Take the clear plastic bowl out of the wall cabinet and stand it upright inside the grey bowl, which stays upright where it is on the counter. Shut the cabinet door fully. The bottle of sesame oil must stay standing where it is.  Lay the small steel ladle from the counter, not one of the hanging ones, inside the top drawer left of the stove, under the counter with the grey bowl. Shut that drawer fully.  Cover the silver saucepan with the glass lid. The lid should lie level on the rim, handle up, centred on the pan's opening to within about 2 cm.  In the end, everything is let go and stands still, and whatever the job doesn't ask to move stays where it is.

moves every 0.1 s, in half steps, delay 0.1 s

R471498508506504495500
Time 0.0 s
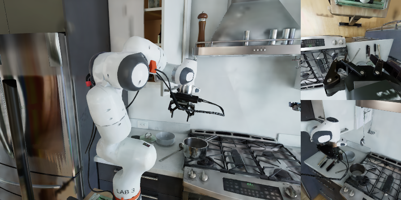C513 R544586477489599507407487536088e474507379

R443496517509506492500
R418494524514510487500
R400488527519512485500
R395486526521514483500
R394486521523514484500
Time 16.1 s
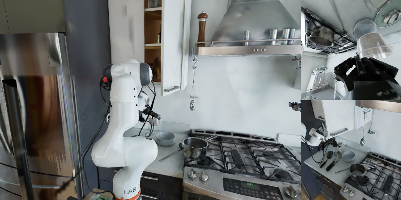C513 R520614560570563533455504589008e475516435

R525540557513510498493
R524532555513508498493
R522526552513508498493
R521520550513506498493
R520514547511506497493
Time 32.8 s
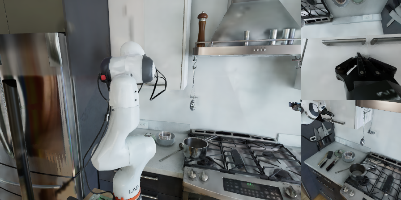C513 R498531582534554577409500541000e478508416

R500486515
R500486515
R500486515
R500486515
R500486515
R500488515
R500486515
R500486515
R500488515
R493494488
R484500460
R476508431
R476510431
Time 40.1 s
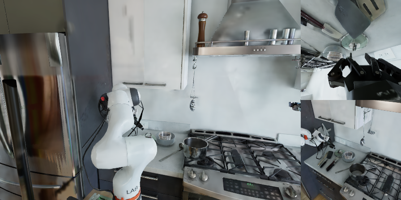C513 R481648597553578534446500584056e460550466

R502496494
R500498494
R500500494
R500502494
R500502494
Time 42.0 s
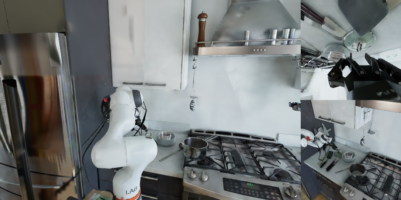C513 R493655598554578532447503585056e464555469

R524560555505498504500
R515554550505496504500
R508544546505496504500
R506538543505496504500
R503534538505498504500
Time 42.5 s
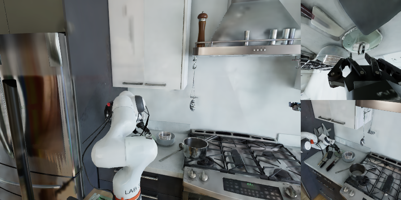C513 R497662602554578532447503585056e467563473

R504532537505498504500
R503532534
R503534532
R503534532
R503532532
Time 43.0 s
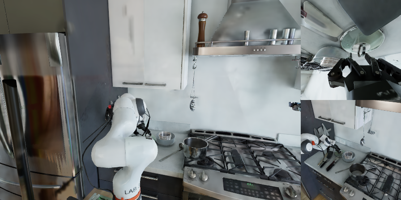C513 R499666604554578532447502585056e468567474

R500526529
R498520529
R495518526
R493516523
R494516521
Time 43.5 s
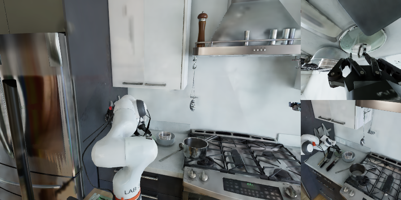C513 R500667605554578532447502585056e468570475

R494516521
R496512522
R497506518
R498500514
R498496508
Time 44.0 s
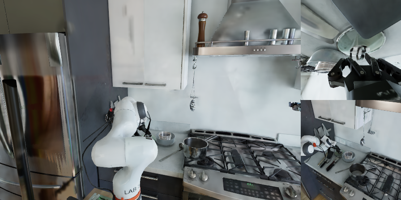C513 R499669607553578534446500584056e469573475

R499494504
R498496499
R501498496
R502500494
R502500494
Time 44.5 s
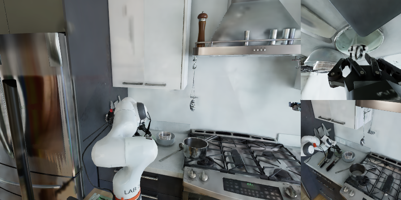C513 R499669608553578534446499584056e469574476

R502500494
R502500494
R502500494
R502500494
R502500494
R501500496498500499460
R501498496498500499460
R501498496500500500460
R501498496500500500460
R499498498500500500467
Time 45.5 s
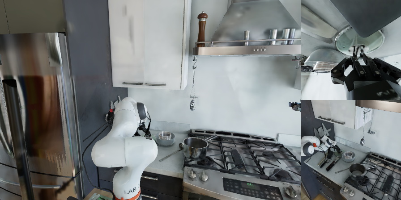C513 R499669608553578534446500584024e469574476

R499496498500500500476
R498494499500500500485
R498496499500500500488
R498496499500500500488
R498496499500500500488
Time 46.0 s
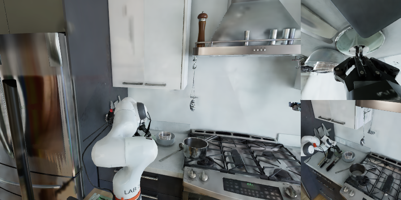C513 R499669607553578534446500584013e469573476

R498496499
R498496499
R498496501
R498496501
R488478521
R476460539
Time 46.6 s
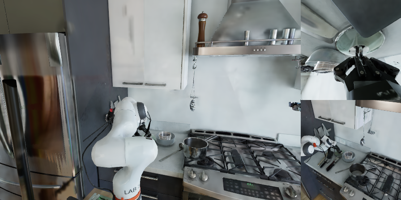C513 R499669607552578534446500584013e469573475

R478418539
R484384535
R496360520
R505346504
R535366466497508497490
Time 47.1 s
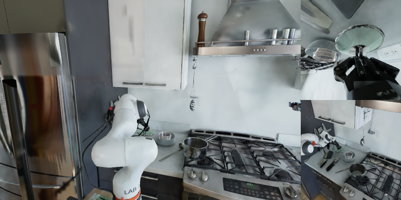C513 R496646614552577537445498583013e469565473

R561392432496512499490
R576438410494514498490
R585468400494514498490
R582486403496514499490
R560494428501510498490
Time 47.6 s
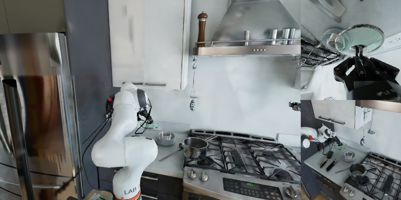C513 R507635602554579531450501587013e470550468

R559494434502510499490
R560490436505510497490
R569484433505512497490
R559484446505510497490
R562480445505508497490
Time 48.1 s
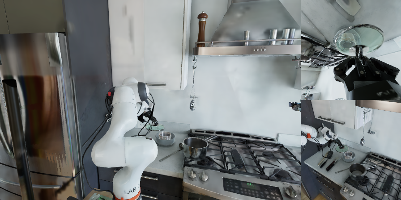C513 R517635590555579526456502590013e472540462

R564480444506508495490
R570478437506510495490
R560482451506508495490
R561480449505508497490
R561478447507506498490
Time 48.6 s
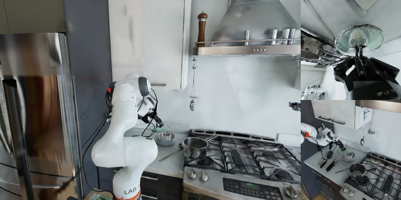C513 R527633579557579523460502592013e474533457

R569476443507508498490
R559476455507506496490
R560474451506506495490
R561472449506504495490
R569472443506504495490
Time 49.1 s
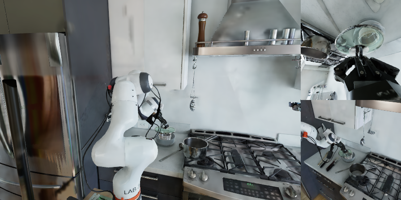C513 R537631567557579521463502593013e477527451

R558474457506504495490
R561472453507504498490
R562470451507504496490
R568468445506502495490
R558470457506502495490
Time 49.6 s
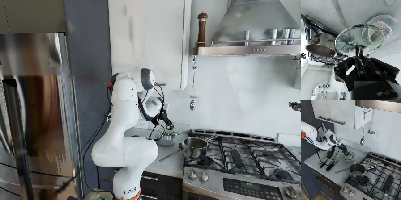C513 R547629556558579520466502594013e480522445

R559468455506502495490
R561466453506500495490
R568464445506500495490
R560466457506500495490
R563464454506500495490
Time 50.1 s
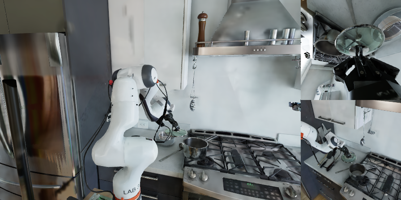C513 R557626544558579519467501595013e483518438

R564462452504498495490
R570460445504498495490
R562462458504496495490
R565460454504496495490
R568460451502496494490
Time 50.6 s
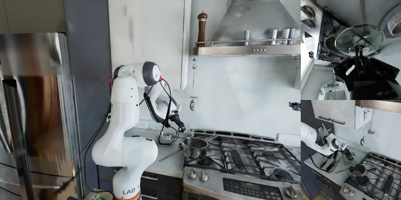C513 R565623534558579519468500595013e486514430

R571458448502496494490
R564462458502496494490
R561462463502496494490
R554464470502496492490
R553464476502496492490
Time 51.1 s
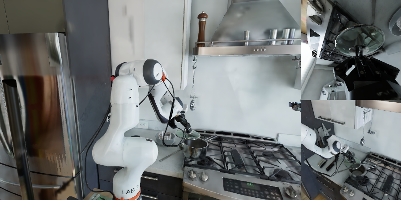C513 R573621523557580519468500595013e488511424

R550466479502496492490
R546468484502496492490
R545468490502496492490
R542470493502496492490
R541470495502496492490
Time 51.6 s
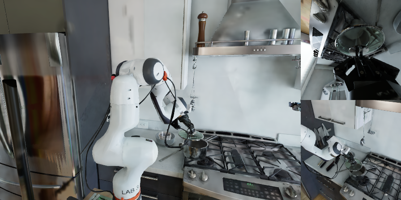C513 R577619518557580520468499595013e489510421

R541470495500496492490
R541470495500496492490
R540470499500498492490
R537472502502498492490
R534472506502498492490
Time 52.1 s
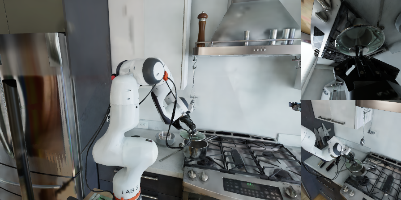C513 R579619516557580520468499595013e489510419

R531474507502496492490
R531474509500496492490
R531474509500496492490
R529474508500498492490
R524480509502498494490
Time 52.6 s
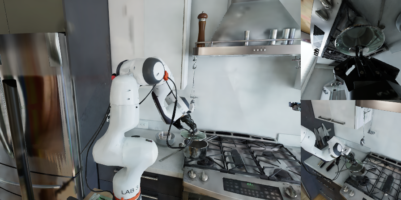C513 R581617516558579521467500594013e490510419

R516488509
R508496509
R503502505
R501506504
R499506504
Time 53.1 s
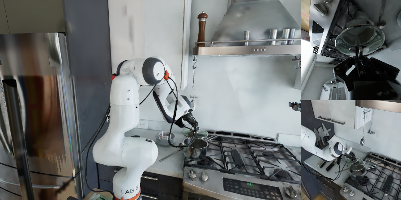C513 R583615517559578522466500594013e490510419

R499506504
R499506504
R499504504
hold
hold
hold
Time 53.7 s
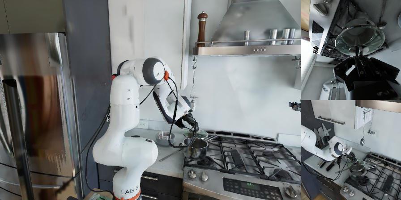C513 R583616517559578521466500594013e490510420

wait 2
R504528507
R511550513
R516564515
R523566515
R526552512
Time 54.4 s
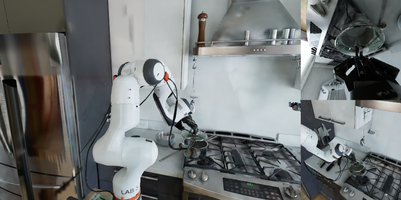C513 R583624519558578522465500594013e490513426

R525540507
R520530504
R516524501
R513522498
R513520498
